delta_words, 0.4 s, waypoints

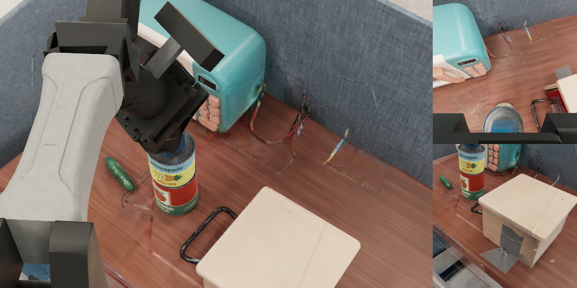R -68 686 454, 45 84 31, 59 -2 -80, 28. Camera 849, 0 84 55, 100 0 0

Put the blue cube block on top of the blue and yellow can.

R right 2 down 5 away 4 tipaway 0 open 22
